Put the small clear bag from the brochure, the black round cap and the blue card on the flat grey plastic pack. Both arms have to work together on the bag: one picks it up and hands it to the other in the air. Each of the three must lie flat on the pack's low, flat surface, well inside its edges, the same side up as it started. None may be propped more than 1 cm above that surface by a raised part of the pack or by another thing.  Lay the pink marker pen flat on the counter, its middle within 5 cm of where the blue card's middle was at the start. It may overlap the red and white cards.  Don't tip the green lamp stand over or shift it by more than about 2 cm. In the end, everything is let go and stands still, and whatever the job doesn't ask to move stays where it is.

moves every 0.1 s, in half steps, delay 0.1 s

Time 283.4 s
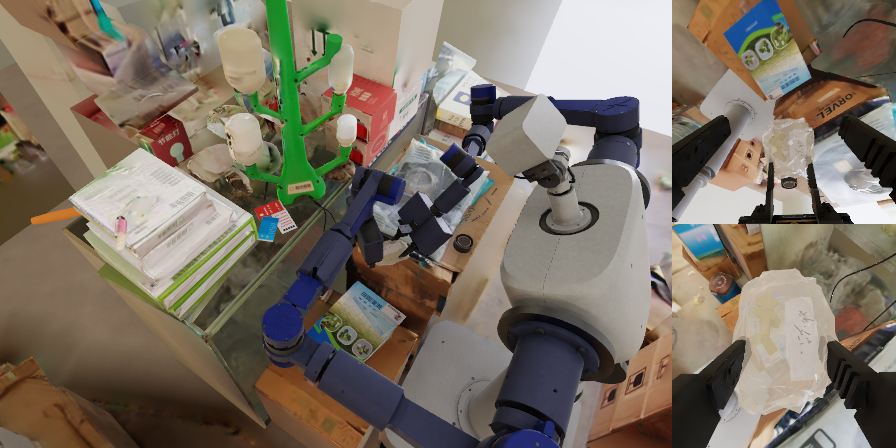C552 R542728409444579477463500593049e615689504 L517717399506600503473498596081e480650317

R511504624497472506490 L388436548495520565500
R511506626494472505490 L385440550493522569500
R511506628494472505490e638468548 L380456549493524571500
R511504628494472505490e618478530 L378470545493524573500
R510518614494476503490 L387498534493522569500
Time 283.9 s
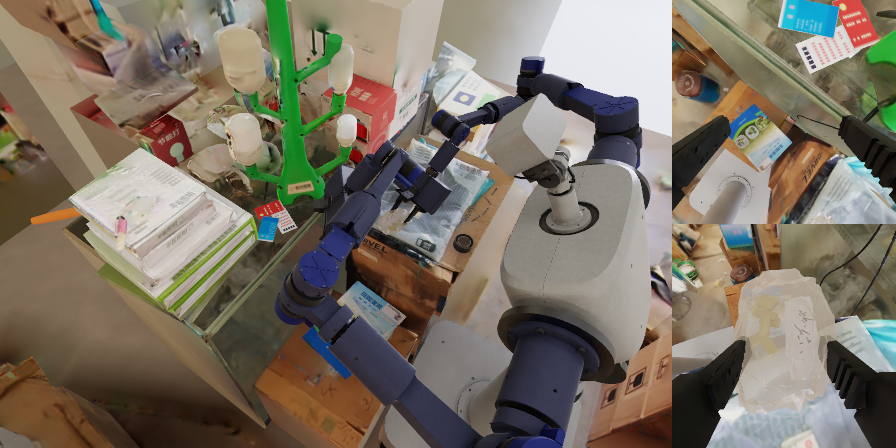C552 R545728439448575459437499578049e650680523 L486703411447585503496494600081e491633329

R509530602494478503490 L396520525494522563500
R507550566496486502490 L427524514497516545500
R504564538496494500490 L456522507497510526500
R503554514 L480512504497504510500
R500538504 L496504500
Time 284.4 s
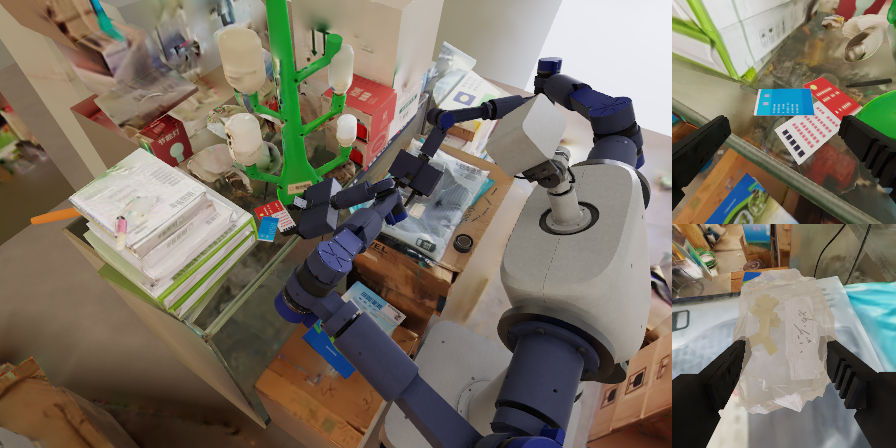C552 R547739458454572449426500567049e663681524 L466706415418556509511499599081e495634333

R500518498
R500504500
hold
hold
R500500500500500500526
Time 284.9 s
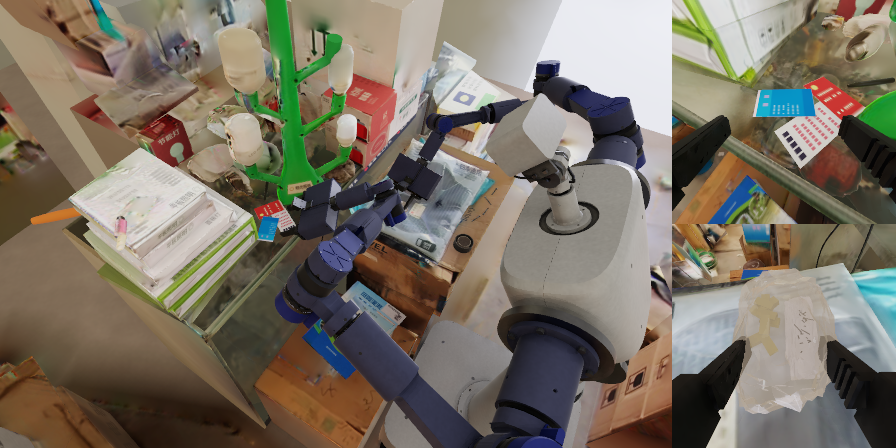C552 R546742458453572448426500567049e663683523 L466707415417556509511500599081e495635333

R500502500500500500526
R500502500500500500518
hold
hold
hold
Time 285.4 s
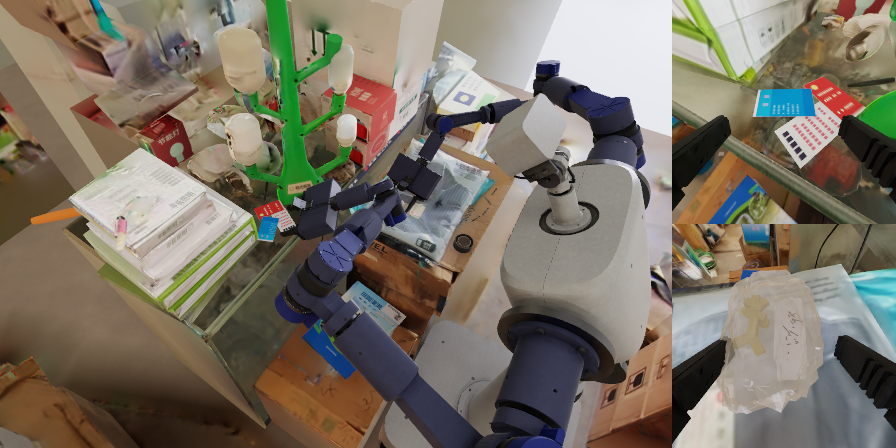C552 R546742458453572449426500568073e664683524 L466707415417556509511500599081e495635333

R505484506
R511470511
R528442515502506498500
R540418516501514494500
R557432486504534481500
R570456455505548471500
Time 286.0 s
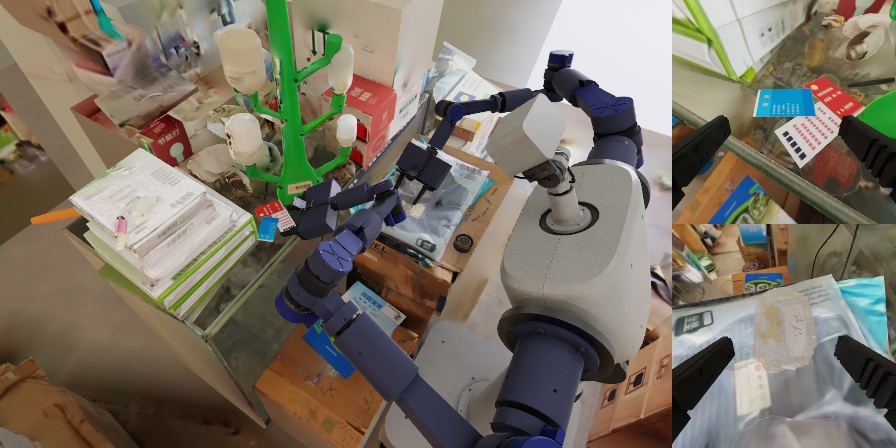C552 R554730460453575453433504574073e668675526 L466707415418556509511500599081e495635333

R545476465504528483500
R540488462506530483500
R535494466502530484500
R549490447506538479500
R571490428506560465500e376512489
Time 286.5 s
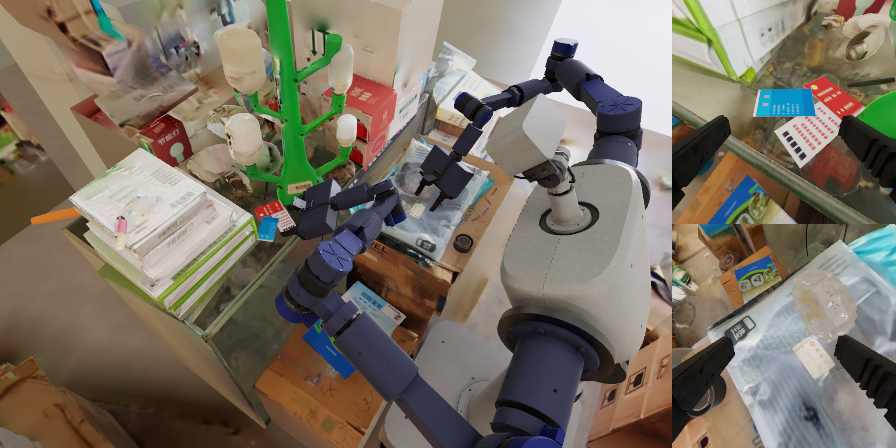C552 R567726449456585471464513592074e662669526 L466707415418556509511500599081e495635333

R583484411508564463500e322516468
R583490413508566461500
R582496415508566461500e297514419
R573516428506560463508
R564532441505554467508
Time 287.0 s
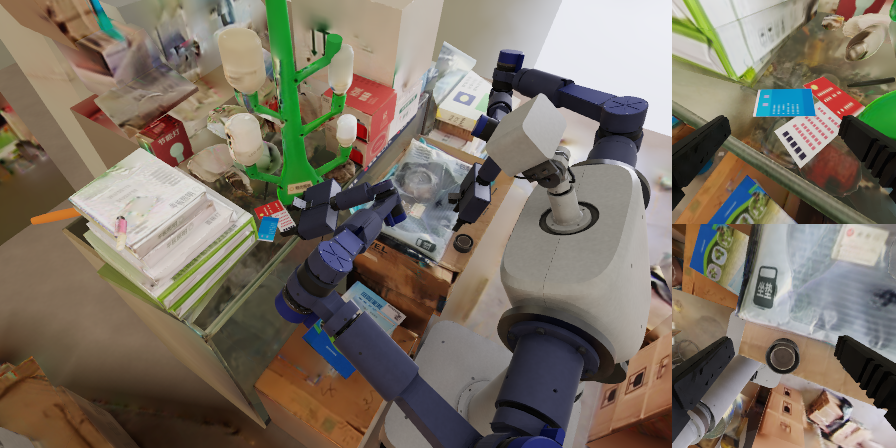C552 R589725428483598498534508594078e621673514 L466707415418556509511500599081e495635333

R542532463504538477500
R526528479502520484500
R511516493501510492500
R504504496
hold
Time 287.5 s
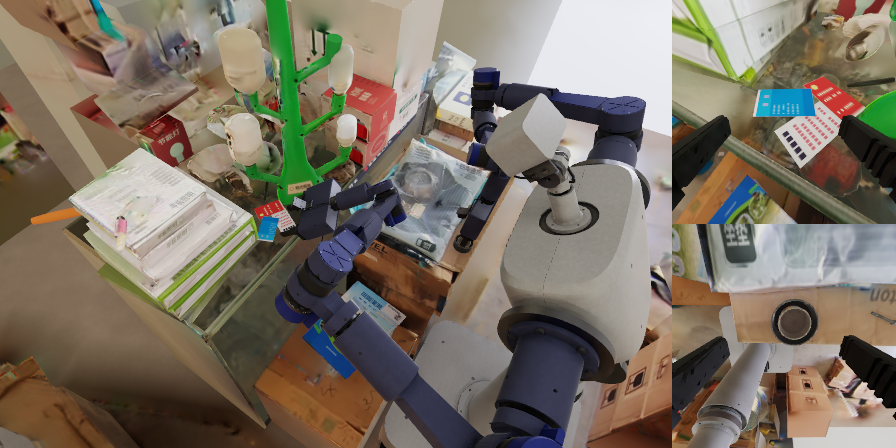C552 R595731423496600502553501585081e609679505 L466707415418556509511500599081e495635333

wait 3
R501516508
R501530514
R502554516
R502572516
R503560510500500500495
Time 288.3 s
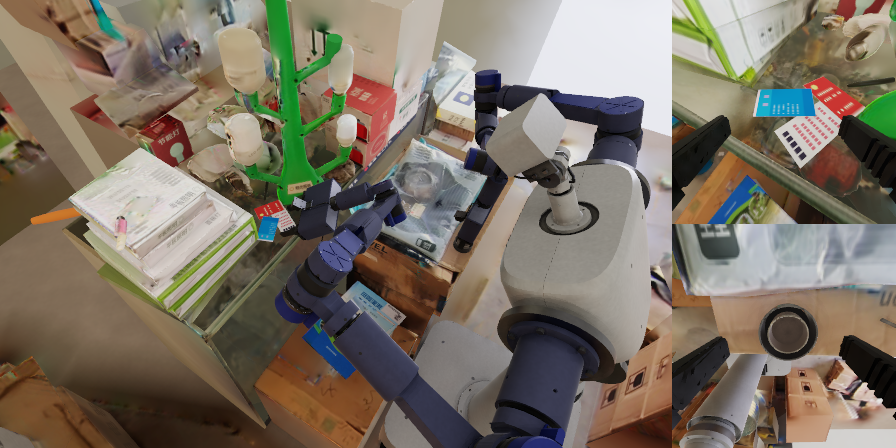C552 R596739426495600503553500585081e613682507 L466707415418556509511500599081e495635333

R502542502500500500495
R500520500500500500463
R502506500500500500464
R500500500500500500476
R500500500500500500489
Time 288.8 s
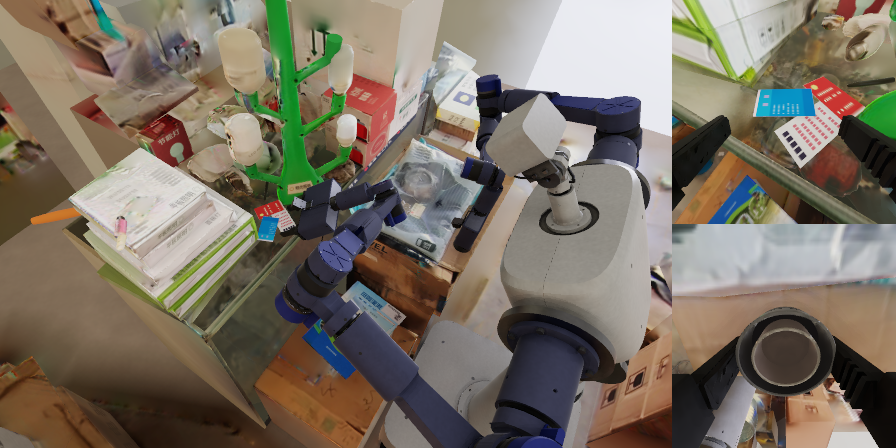C552 R596746426496600503553500585054e618686508 L466707415418556509511500599081e495635333

R500500500500500500489
R500500500500500500489
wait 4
R500486500 L490502501501500494500
R500474500 L480506502503502486500
R495448507 L460516502503502476500
R490426515 L444526504503504470500
R472440545 L454526503502502480500
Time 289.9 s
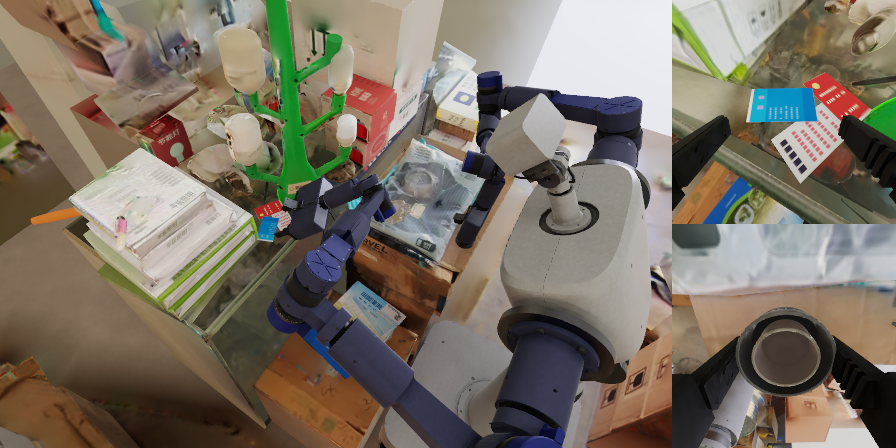C552 R596739427496600502553500585054e618683509 L460709416426566512514497599081e491636329

R457462571 L472524503501498494500
R449486590 L488514503
R444504596 L496504500
R457530575e559512524
R473548549e541528510
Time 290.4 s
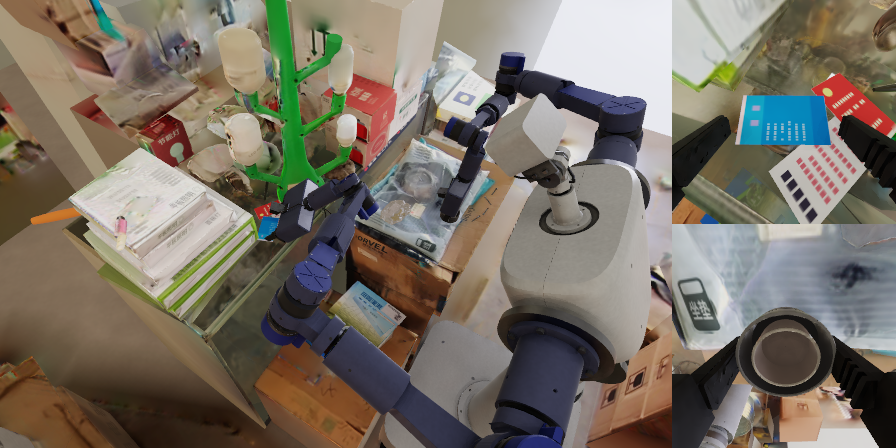C552 R584734447496600503553500585054e629674518 L455713417430570512513496599081e488638326

R490546521
R499536506
R500518500
R500504500
hold
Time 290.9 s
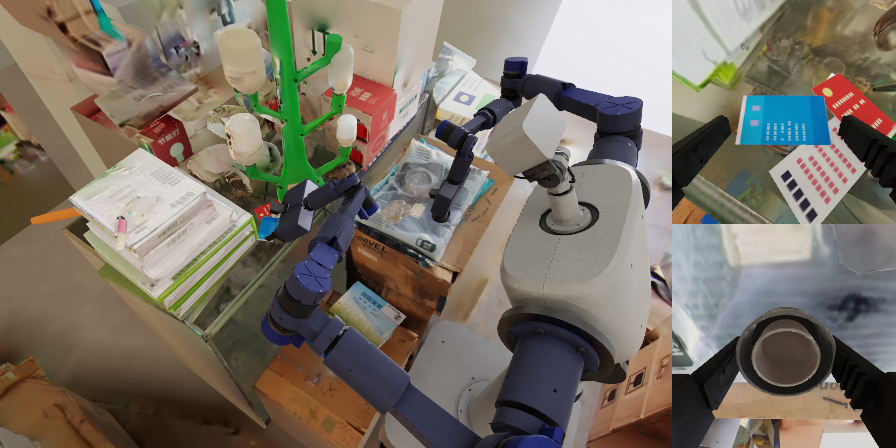C552 R582742451496600503553500584054e634678519 L455713417430570512513496599081e488638326

hold
R500500500500500500521
R500502500500500500521
R500502500500500500513
hold
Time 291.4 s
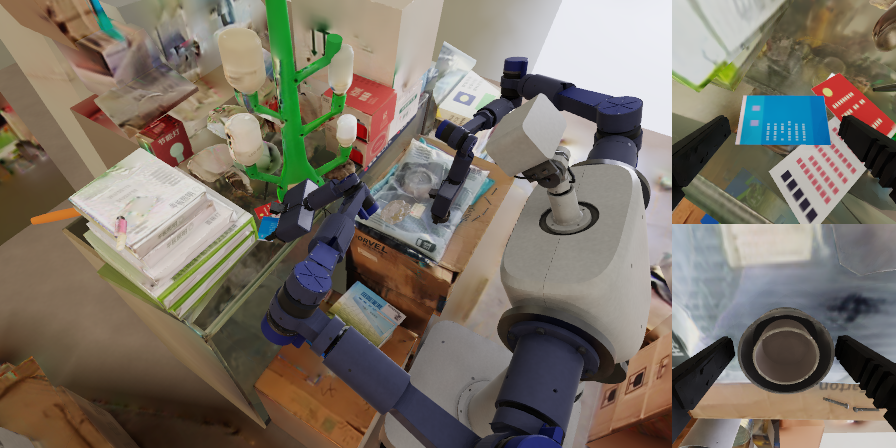C552 R582742451496600503553500584073e634678519 L455713417430570512513496599081e488638326

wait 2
R500488500 L496504500
R500474500 L490506501496500500500
R502444504502500504500 L492510501
R505418510505500508500 L498512502
R522410534505500510500 L500508500500500498480
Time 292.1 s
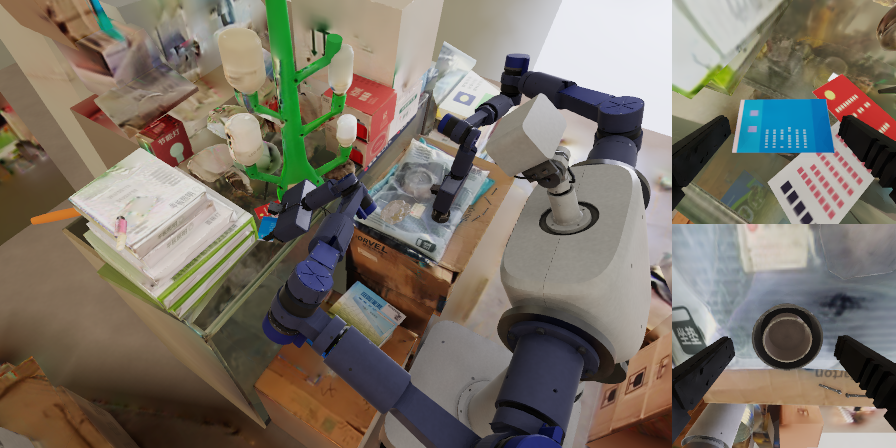C552 R582734451494600503553500585073e635675520 L454714417430570511513497599081e488639327

R540414556507500509500 L500502500500500500480
R554430575507502509500 L500500500500500500489
R559444584505502510500 L500500500500500500491
R557454581505502508500 L500500500500500500491
R552458573505502508500 L500500500500500500491
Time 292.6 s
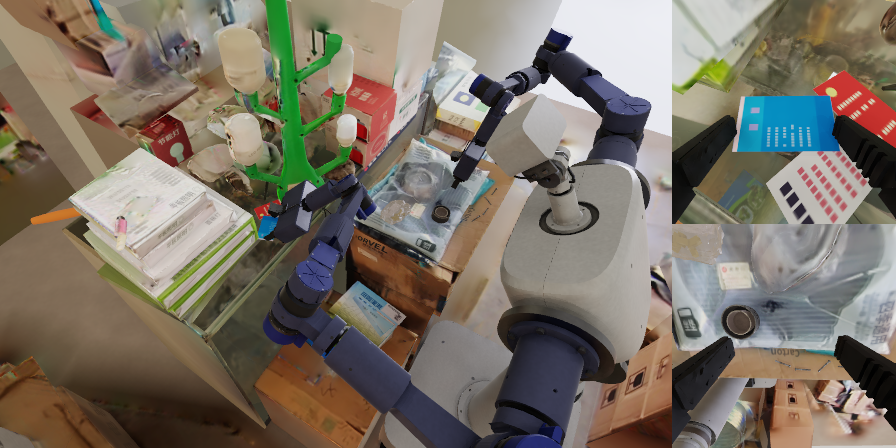C552 R594716468487599509553500585073e656660527 L454715417430570511513497599072e488639327

R537472550503502506500
R523482532
R509492513
R503498506
hold
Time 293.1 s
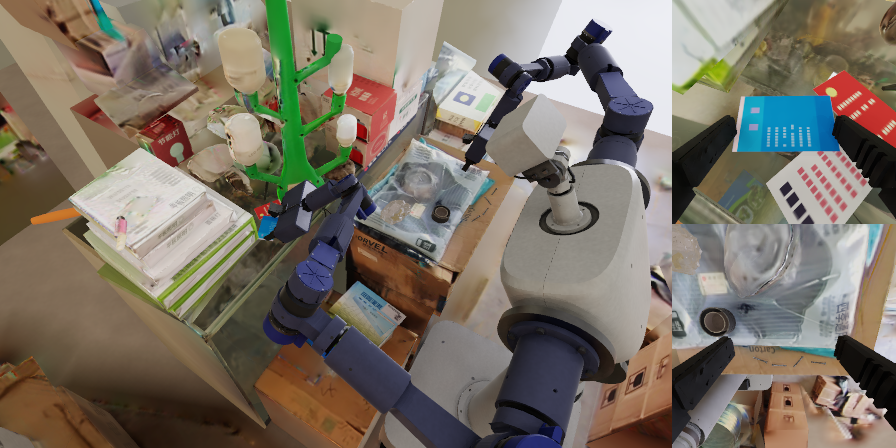C552 R601710477484598510554500584073e675654528 L454715417430570511513497599072e488639327

hold
L504488500
L510472499
L531466493500506500490
L549462487500512500490
L574460472500530500490
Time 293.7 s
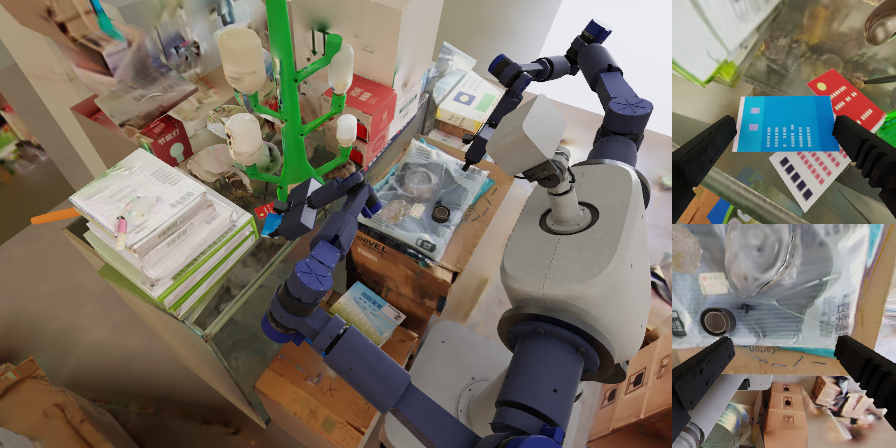C552 R601710477484598510554500584073e675654528 L459711417431571514517497599072e487636325

L596462460500544502490
L609472467500552502490
L617482480500556500490
L621498500500556500490
L622510513500556500490
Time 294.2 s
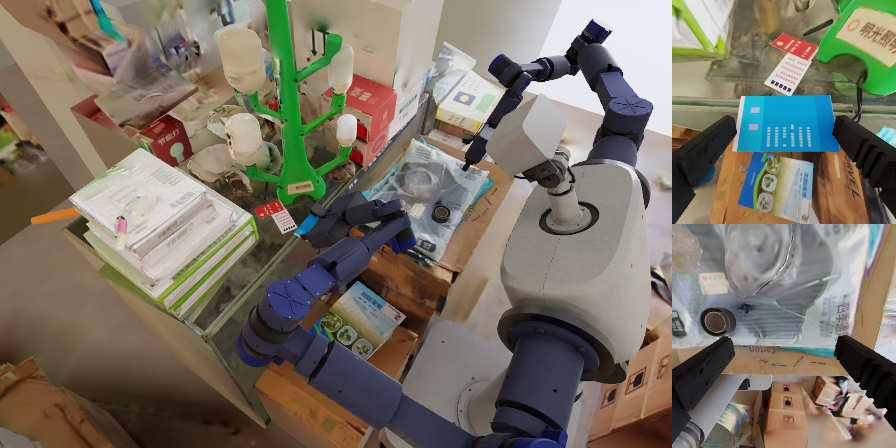C552 R601710477484598510554500584073e675654528 L486704410442570541556498583072e481628312

L623522525500556500490
L620528534500554500490
L617532538500552500490
L619534540500552500490
L619534540500552500490
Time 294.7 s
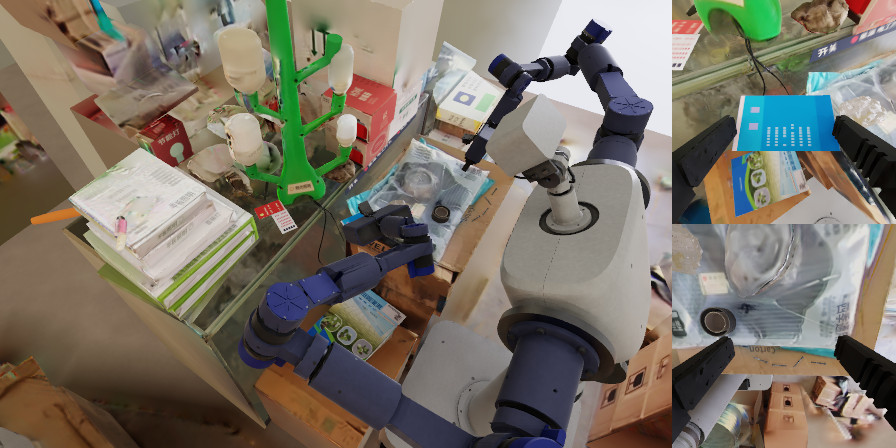C552 R601710477484598510554500584073e675654528 L518709418469570564590499545072e481632314

L619534540500552502490
L617534538500552502490
L617536538498552500490
L608542537498548500490
L600546536500542500490
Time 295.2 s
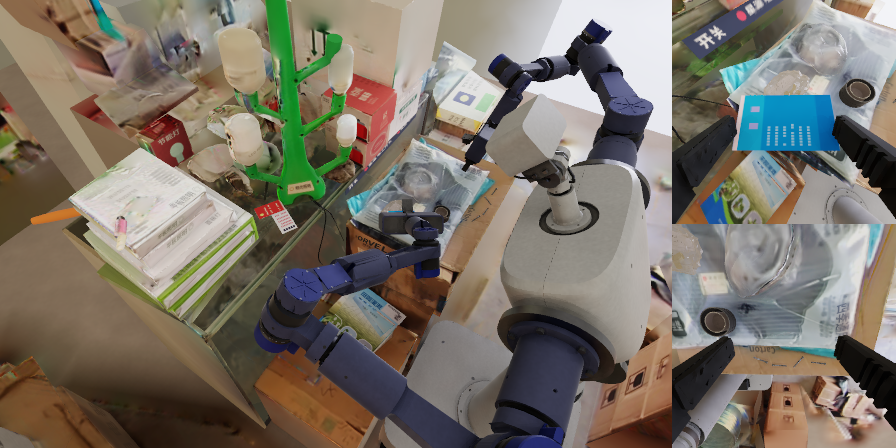C552 R601710477484598510554500584073e675654528 L549719429502570571600501497072e485638323

L576560530500530498490
L553568525500522498490
L532570519500512500490
L518566514500504500490
L509552509
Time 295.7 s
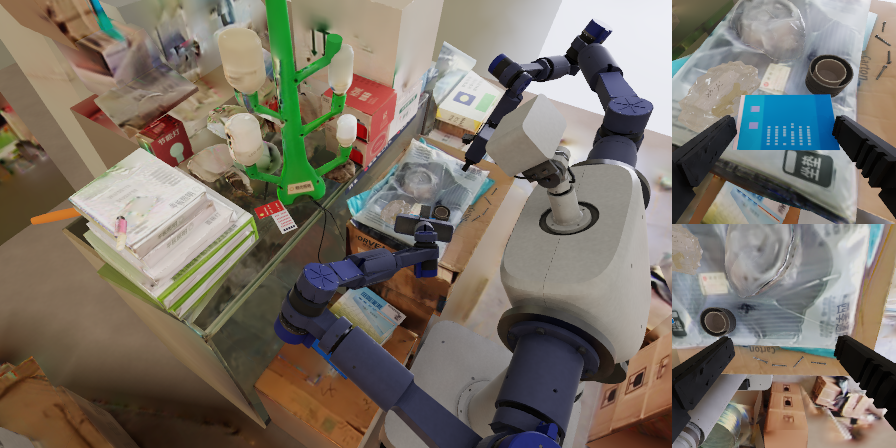C552 R601710477484598510554500584073e675654528 L564736436517570569597500476072e491649331

L505538506
L502520504
L500508500
hold
hold
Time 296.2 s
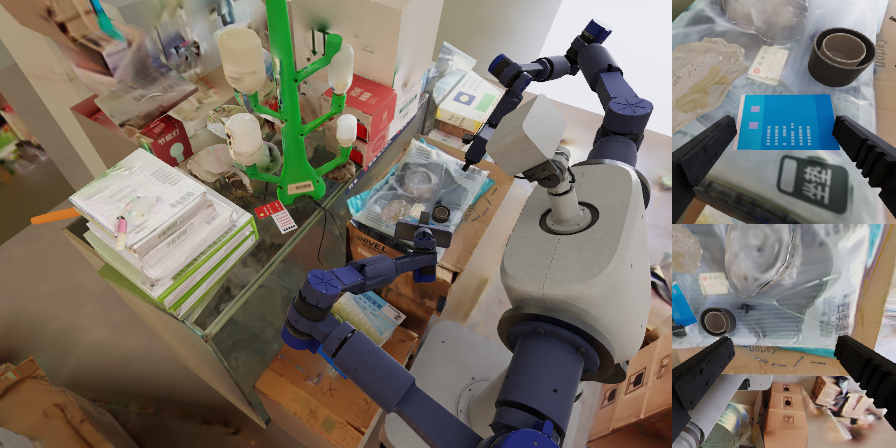C552 R601710477484598510554500584073e675654528 L565741437517570569597500475072e492656333

L500500500500500500514
L500500500500500500511
L500500500500500500506
hold
hold
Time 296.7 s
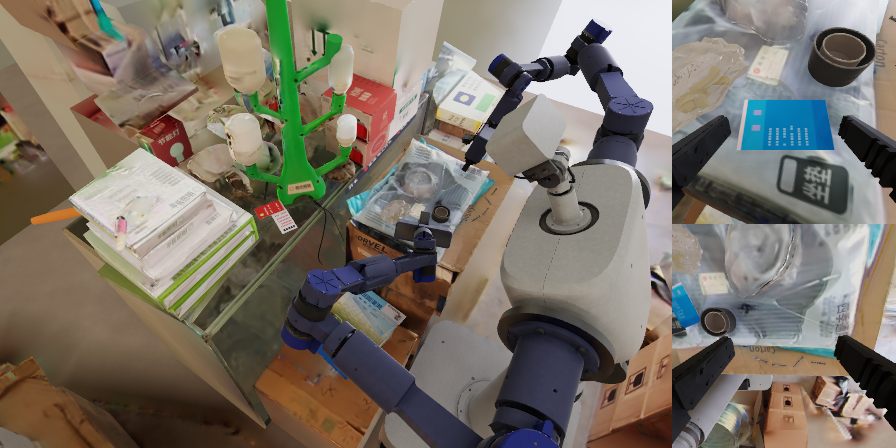C552 R601710477484598510554500584073e675654528 L565741437517570569597500475081e492655333

hold
L500486496
L499472492
L488438483
L479412474
L448408463500494502500
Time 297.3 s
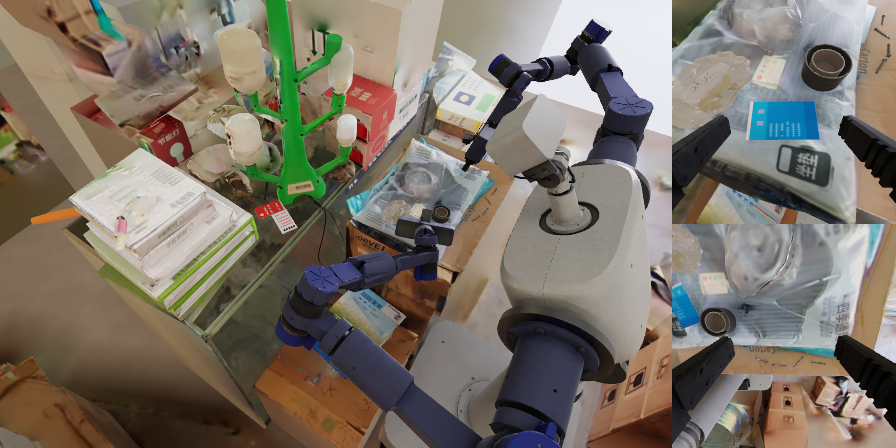C552 R601710477484598510554500584073e675654528 L564733433518571569597499475081e490647330

L421416454498490502500
L403424452498488500500
L399430452498488500500
L397434452500488500500
L395434453500488500500
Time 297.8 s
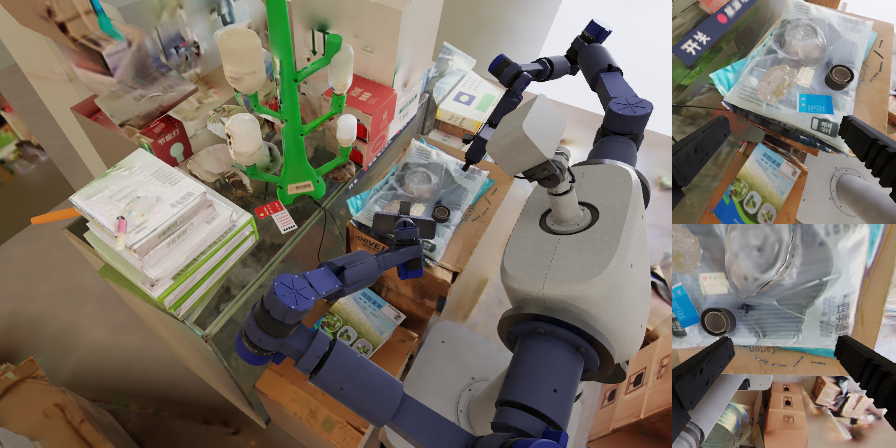C552 R601710477484598510554500584073e675654528 L543713421512572569599500484081e482625311

L396436450498488500500
L396432450498486500500
L396432450500486500500
L396432450500486500500
L396434450498486500500
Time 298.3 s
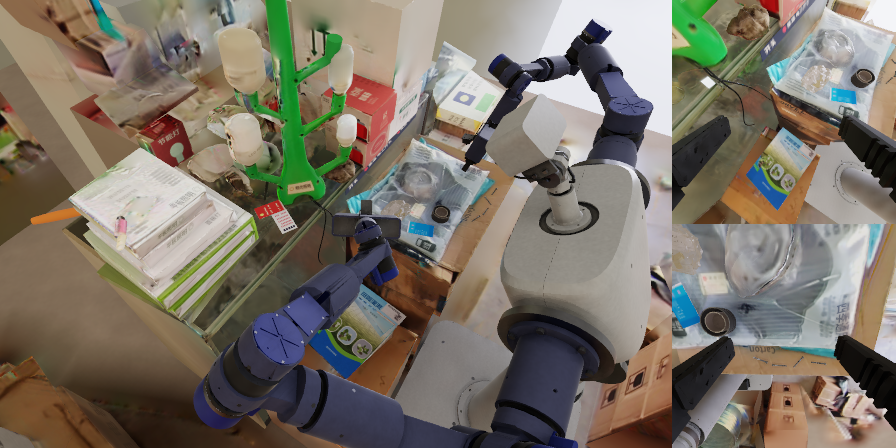C552 R601710477484598510554500584073e675654528 L513696407503573568600500496081e482604285

L397432452498486500500
L399430452500486500500
L398432450500486498500
L398436448500486498500
L400438448500486498500
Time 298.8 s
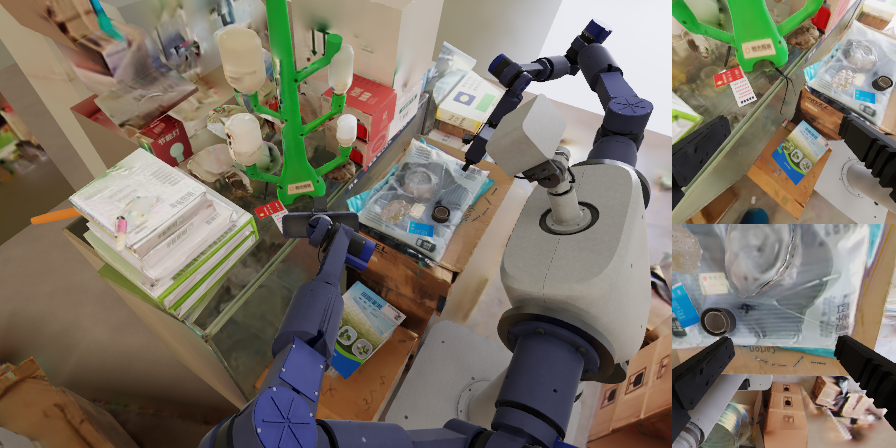C552 R601710477484598510554500584073e675654528 L489680395496574567600501505081e485596265

L400438448498486498500
L400438450498486498500
L400436450500486498500
L400438448500486498500
L398438448500488500500
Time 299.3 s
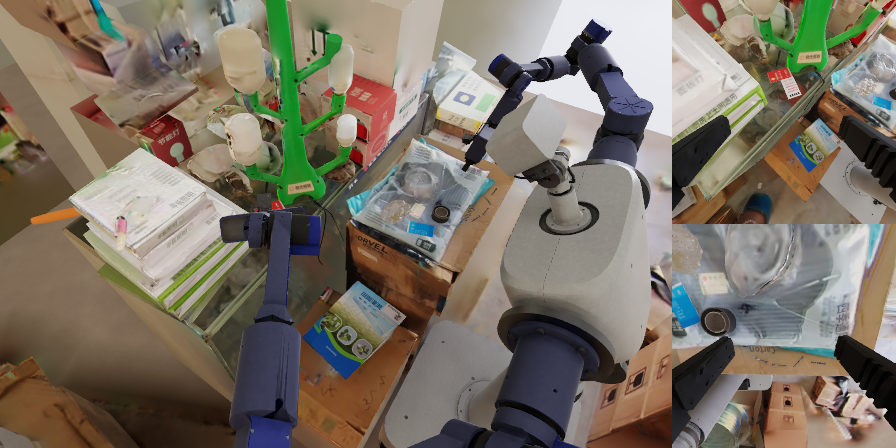C552 R601710477484598510554500584073e675654528 L459662380487575565598500519081e481604248

L398438450498488500500
L395444455498488498500
L391450459500490500500
L386460466500490500493
L382466470498492498492
